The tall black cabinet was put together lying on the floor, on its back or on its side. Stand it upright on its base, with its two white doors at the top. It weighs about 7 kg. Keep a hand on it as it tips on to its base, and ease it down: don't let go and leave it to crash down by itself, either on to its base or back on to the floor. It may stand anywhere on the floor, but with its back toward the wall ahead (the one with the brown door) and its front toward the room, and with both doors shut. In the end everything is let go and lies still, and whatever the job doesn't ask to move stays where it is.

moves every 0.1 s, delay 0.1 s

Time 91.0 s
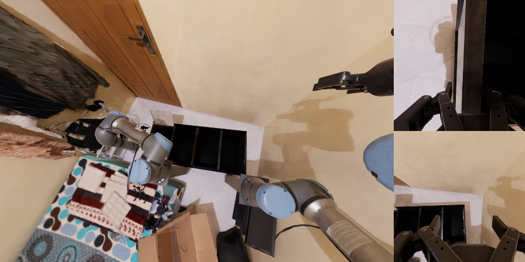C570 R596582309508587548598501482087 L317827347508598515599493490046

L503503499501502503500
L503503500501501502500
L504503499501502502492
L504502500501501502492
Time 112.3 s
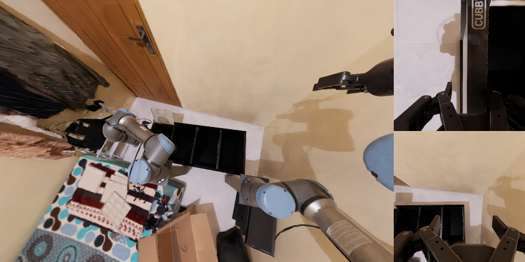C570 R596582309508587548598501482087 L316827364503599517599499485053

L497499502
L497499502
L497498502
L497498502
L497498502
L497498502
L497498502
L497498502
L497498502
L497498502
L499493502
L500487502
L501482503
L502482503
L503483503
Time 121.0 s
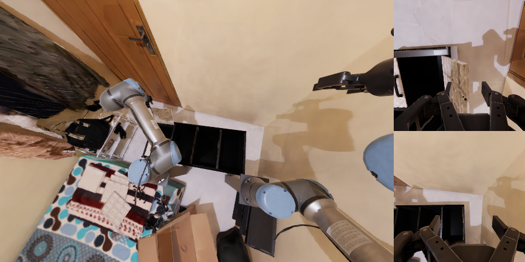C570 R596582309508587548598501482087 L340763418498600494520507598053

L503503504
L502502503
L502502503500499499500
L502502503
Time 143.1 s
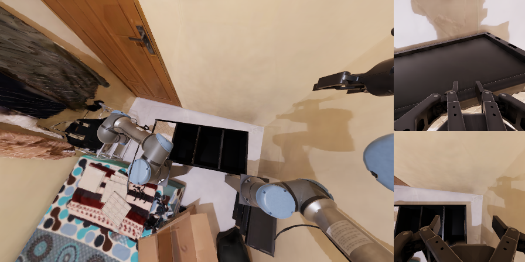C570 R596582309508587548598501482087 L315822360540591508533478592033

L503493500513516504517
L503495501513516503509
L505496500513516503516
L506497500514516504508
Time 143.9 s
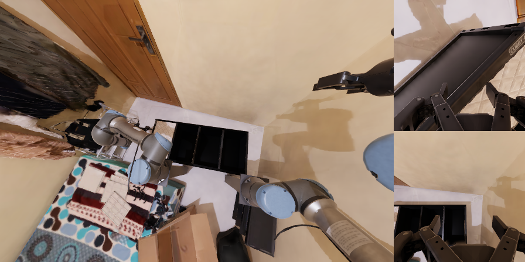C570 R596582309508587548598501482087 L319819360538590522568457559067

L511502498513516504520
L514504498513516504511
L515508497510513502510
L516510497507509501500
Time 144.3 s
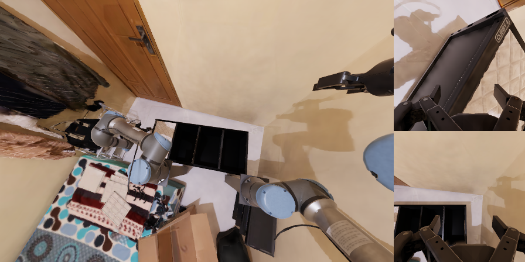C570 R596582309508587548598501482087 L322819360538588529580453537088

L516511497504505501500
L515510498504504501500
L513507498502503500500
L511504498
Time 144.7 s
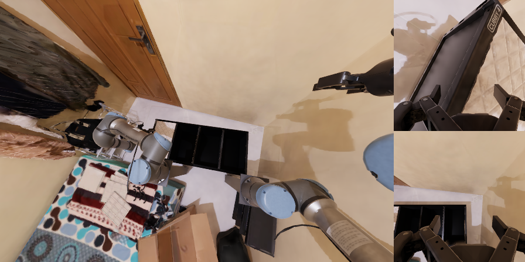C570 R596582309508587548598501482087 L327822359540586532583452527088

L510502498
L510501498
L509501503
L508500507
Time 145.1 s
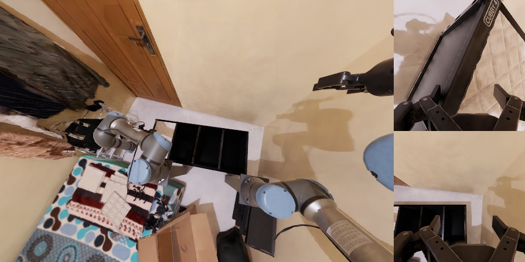C570 R596582309508587548598501482087 L330823359540586532583452527088

L508500513
L511501514
L511501513
L500500500
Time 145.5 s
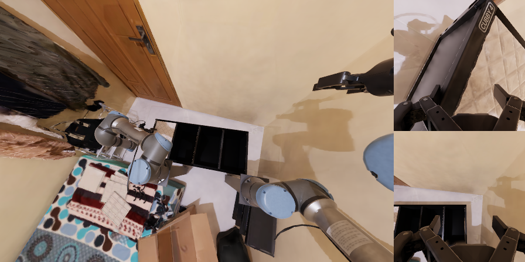C570 R596582309508587548598501482087 L331822362539586532583452527088

L500500500
L496500491
L498500496
L498500497
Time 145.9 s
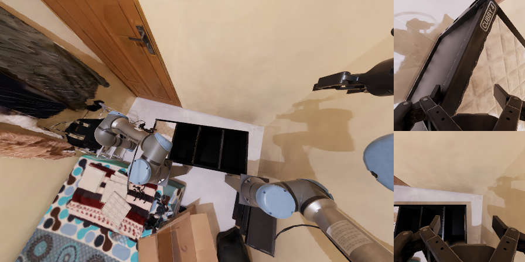C570 R596582309508587548598501482087 L331822361540586531583451527088

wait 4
L502500500
L503500500
L503500500
L502500500
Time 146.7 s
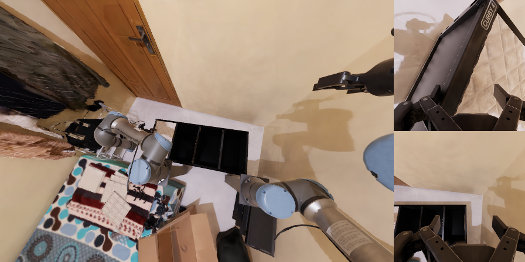C570 R596582309508587548598501482087 L331822361540586531583451527088

hold
L502499500
L502499500
L503499499
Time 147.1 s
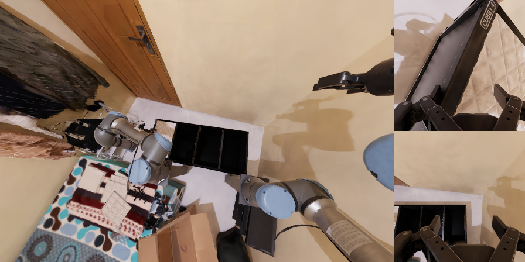C570 R596582309508587548598501482087 L331822361540586532583452527088

L504500499
L505500499
L505500499
L506500499
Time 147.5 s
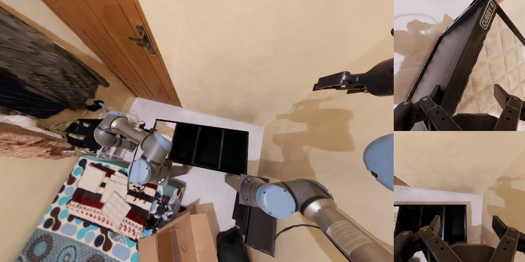C570 R596582309508587548598501482087 L331822361539586532584452527088

L507500499
L508500499
L508500499
L507500499
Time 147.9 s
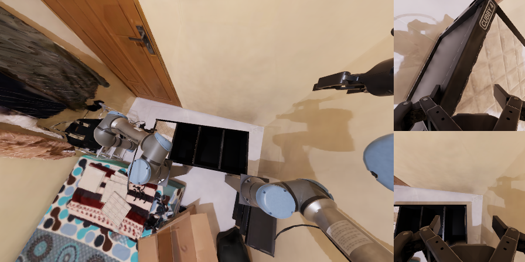C570 R596582309508587548598501482087 L333822360539586532584452527088

L507500499
L507501499
L507501499
L506501499
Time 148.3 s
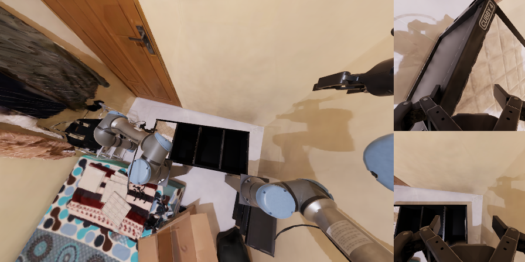C570 R596582309508587548598501482087 L333822360539586532584452527088

L507501499
L508501499
L508501499
L509500499
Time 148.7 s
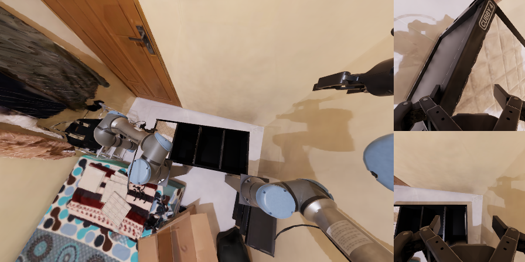C570 R596582309508587548598501482087 L334821360539586532584452527088

L508501499
L508501498
L506501499
L507501498
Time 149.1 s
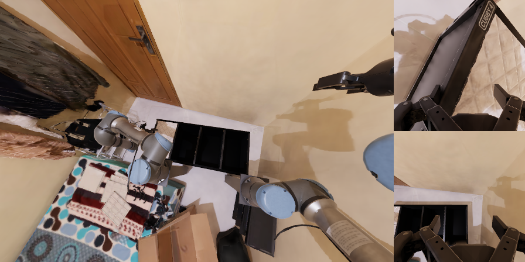C570 R596582309508587548598501482087 L335821360539586532584452527088

L507501498
L507501498
L507501499
L507501499
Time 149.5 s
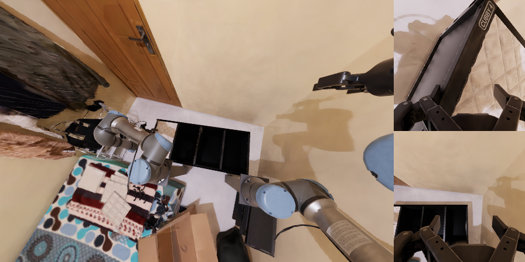C570 R596582309508587548598501482087 L335821360539586532584452527088

L506501499
L505501499
L505501499
L505501499
L505501499
L505501499
L505501499
L505501499
L505501499
L505501499
L505501499
L505501499
L505501499
L505501499
L506501500
L506501501
L507501501
L507501502
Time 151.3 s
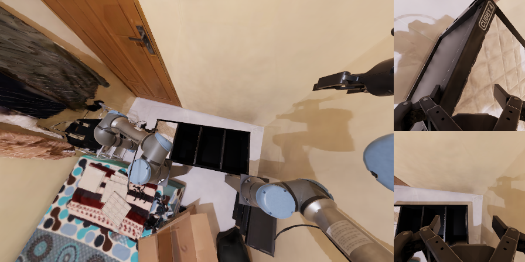C570 R596582309508587548598501482087 L336821360539586532584452527088

L507501503
L508501504
L507501505
L508501505
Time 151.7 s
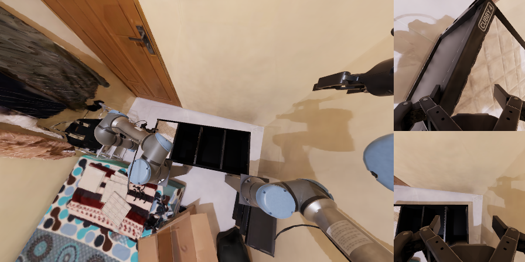C570 R596582309508587548598501482087 L337821362539586532584452527088

L508501505
L508502505
L508502506
L508502506
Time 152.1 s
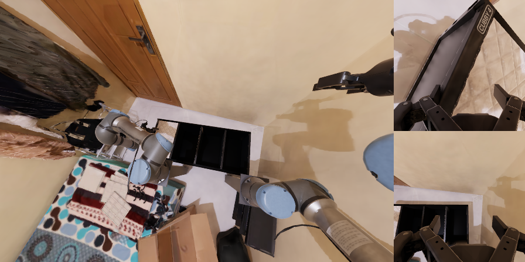C570 R596582309508587548598501482087 L338821364539586532584452527088

L509501505
L509501505
L509502505
L508502505
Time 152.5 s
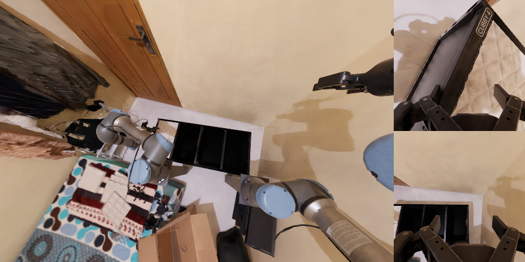C570 R596582309508587548598501482087 L339821366539586532584452527088

L508502505
L508501505
L509501505
L508502505
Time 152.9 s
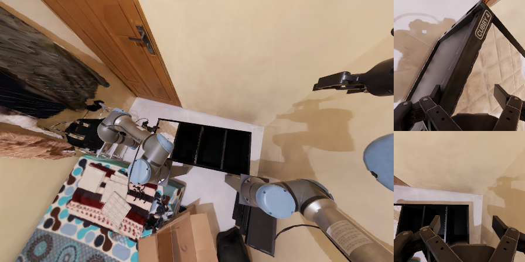C570 R596582309508587548598501482087 L340821368539586532584452527088

L508502505
L508502505
L509501505
L509502506
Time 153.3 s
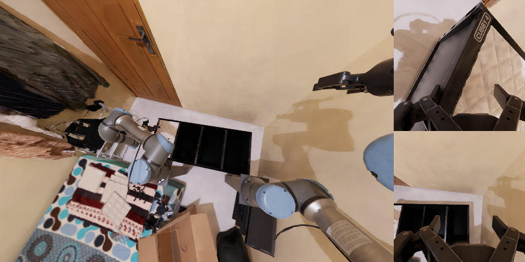C570 R596582309508587548598501482087 L341821370539586532584452527088

L508502505
L508502505
L508501504
L508501503
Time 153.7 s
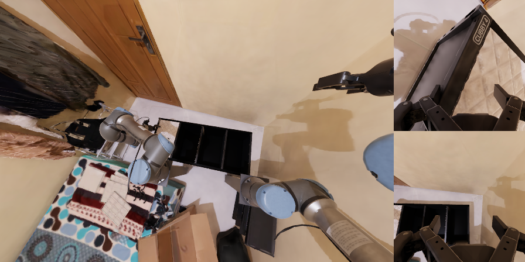C570 R596582309508587548598501482087 L343821372539586532584452527088

L507502503
L507502503
L507502503
L507501502
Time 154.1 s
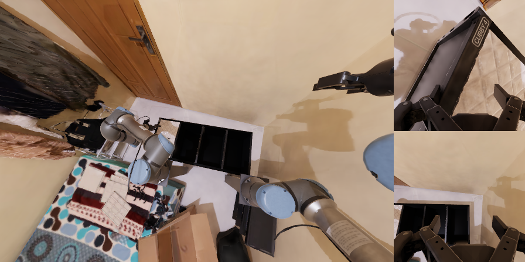C570 R596582309508587548598501482087 L343821373539586532584452527088

L507502503
L507502503
L506502502
L506501501
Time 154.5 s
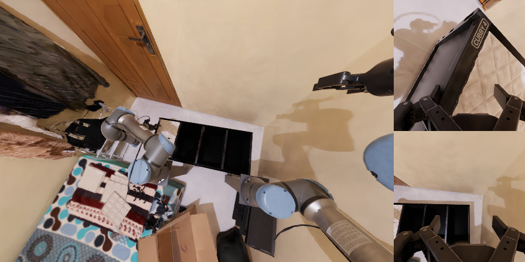C570 R596582309508587548598501482087 L344821375539586532584452527088

L506501502
L506501502
L506502502
L506502501
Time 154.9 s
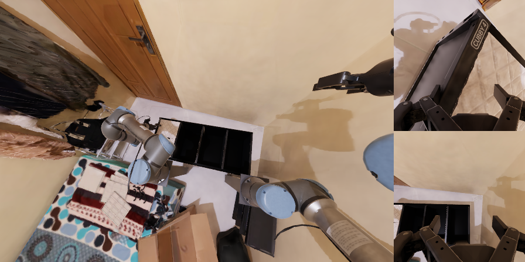C570 R596582309508587548598501482087 L345821375539586532584452527088

L506502502
L506501501
L506502502
L506502501
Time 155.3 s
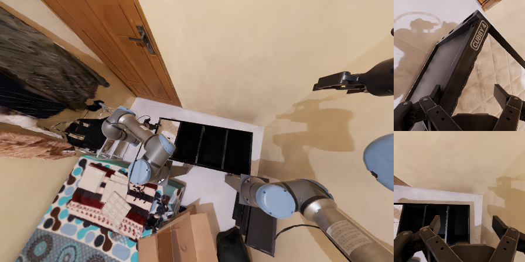C570 R596582309508587548598501482087 L345821376539586532584452527088

L506502501
L506501501
L506501501
L506501500
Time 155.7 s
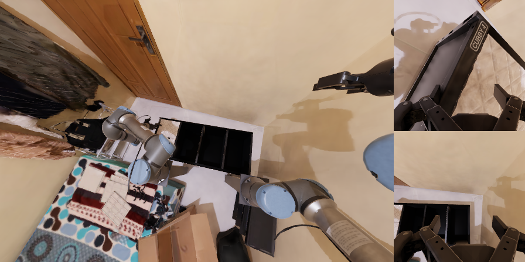C570 R596582309508587548598501482087 L345821377539586532584452527088

L505502499
L505502499
L505501499
L505501499
L505501499
L505502499
L505502499
L504501499
L505501499
L505501499
L504501499
L504501499
L505501500
L505501500
L506501500
L507501501
L508501502
L508502502
L509502502
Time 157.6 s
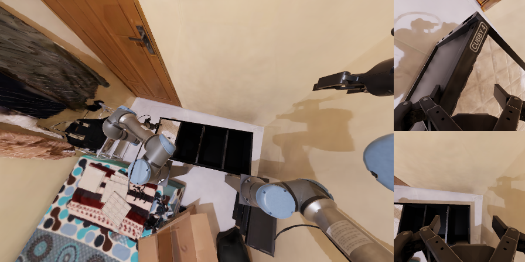C570 R596582309508587548598501482087 L346821378539586532584452527088

L509502502
L511502503500501500500
L512502503
L513502504
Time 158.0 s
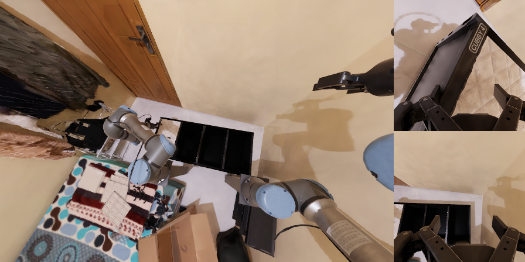C570 R596582309508587548598501482087 L348821379539587532584453526088

L513502504
L513502504499501499500
L513502504
L513502504
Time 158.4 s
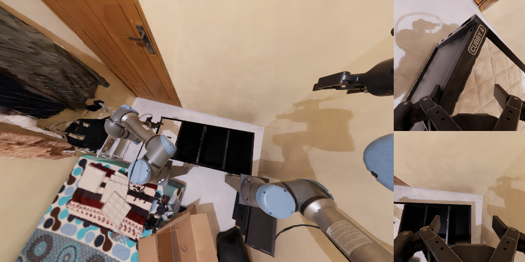C570 R596582309508587548598501482087 L351821381539587531584453526088

L513502504500501498500
L513502504
L513502504
L514502504
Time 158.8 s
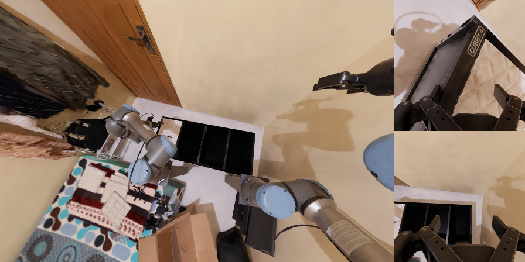C570 R596582309508587548598501482087 L353821383540586531584452525088

L513502504500501499500
L513502504
L513502504
L513502504499501499500
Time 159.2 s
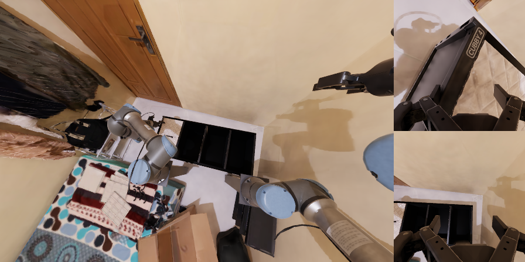C570 R596582309508587548598501482087 L356821385540586531584452524088

L513502504
L513502504
L513502504500501499500
L513502505
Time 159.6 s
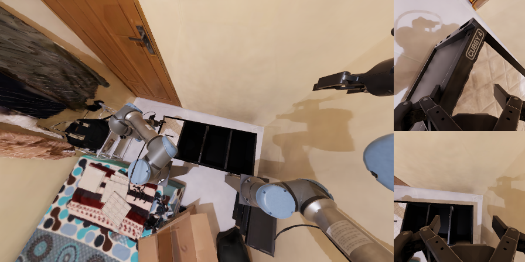C570 R596582309508587548598501482087 L359821387540586530585452524088

L513502504
L513502504
L513502504500501499500
L513502504
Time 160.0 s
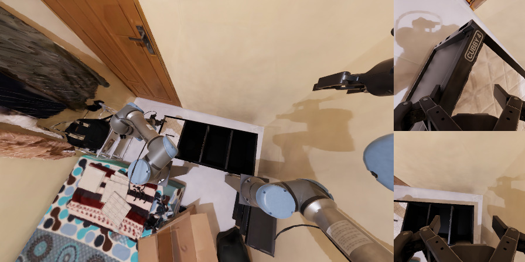C570 R596582309508587548598501482087 L361821389540586530585452523088

L513502504
L513502504499501499500
L514502504
L513502503
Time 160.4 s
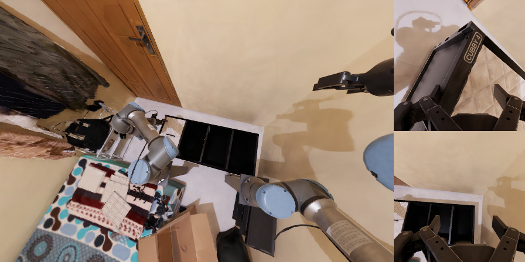C570 R596582309508587548598501482087 L365821391541586529585452522088

L513502503
L510502502
L510502502500501499500
L510502501
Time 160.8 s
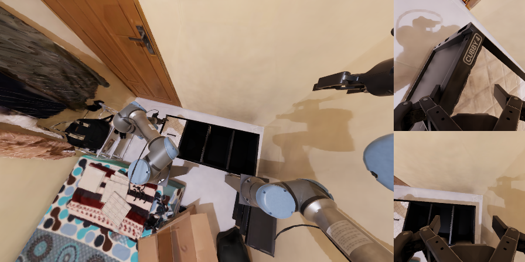C570 R596582309508587548598501482087 L367821393541586529585452522088

L510502502
L510502502
L509502501
L510502501500501499500
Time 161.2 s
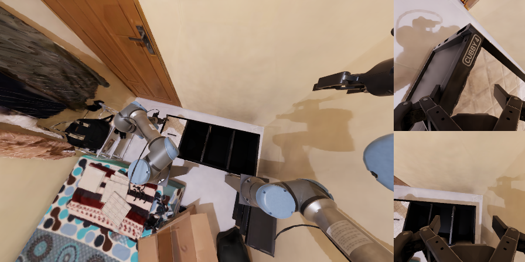C570 R596582309508587548598501482087 L368821394541586529585452521088

L509502500
L509502500
L508502500
L509502501
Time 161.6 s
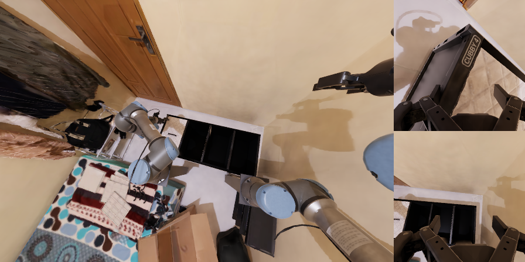C570 R596582309508587548598501482087 L370821395541586529585452521088

L508502500
L508502500
L507502499499501500500
L507502499
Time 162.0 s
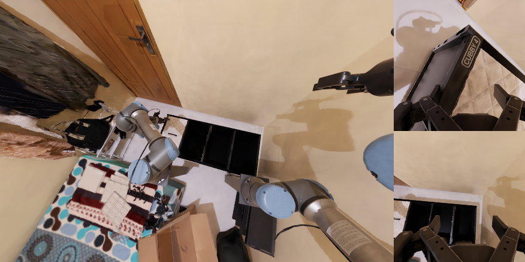C570 R596582309508587548598501482087 L371821396541586529585452521088

L507502499
L507502500
L507502500
L507502500
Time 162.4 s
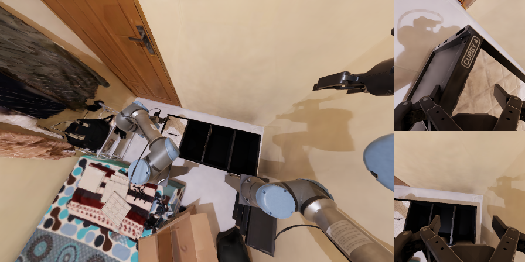C570 R596582309508587548598501482087 L372821396541587529586453520088

L507502499
L508502500
L507502499
L507502499
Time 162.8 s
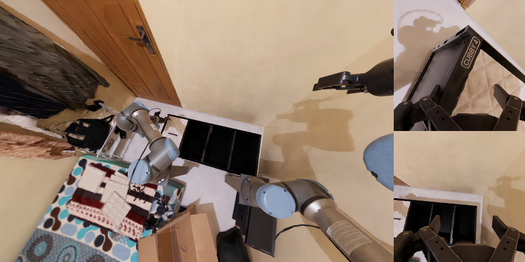C570 R596582309508587548598501482087 L372821397541587529586453520088

L506502499
L506502499
L506502499
L506502498
L505502498
L505502498
L505502498
L505502498
L505502498
L505502498
L505502498
L505502498
L505502498
L505502498
L505502498
L503502498
L500502499
L500503503
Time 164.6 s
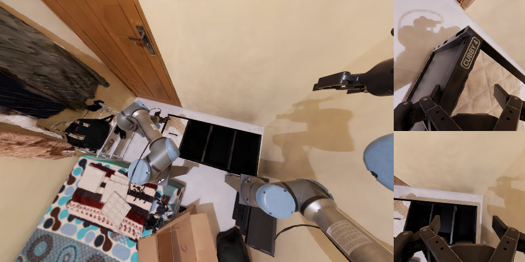C570 R596582309508587548598501482087 L373821397541587528586453520088

L499504508
L501503513
L504503514
L506502515
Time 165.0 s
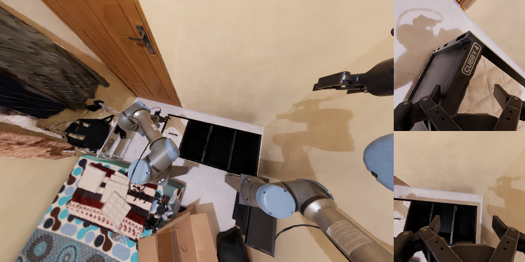C570 R596582309508587548598501482087 L373822401541587528586452520088

L505503515
L505502515
L504502511
L505501511
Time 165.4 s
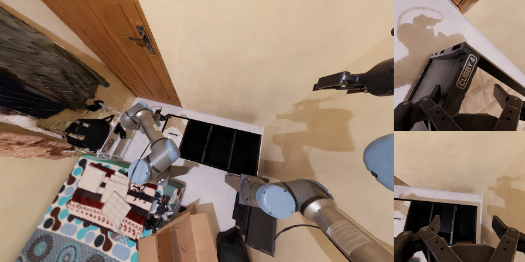C570 R596582309508587548598501482087 L374822406541587528586452520088

L505501513
L506501516
L506501515
L506501515
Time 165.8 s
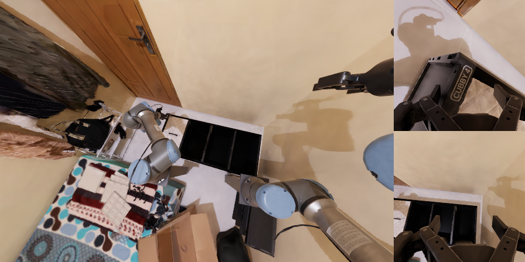C570 R596582309508587548598501482087 L376822412541587528586452520088

L505501511
L505501512
L505501512
L505501514
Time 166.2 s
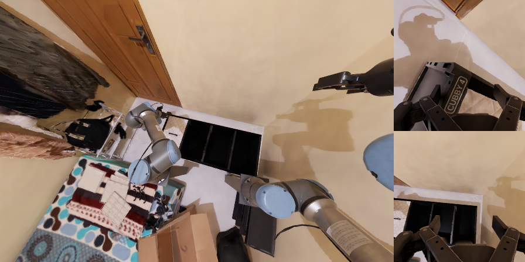C570 R596582309508587548598501482087 L377822416541587528586452520088

L505502511
L505502509
L504501507
L503501505
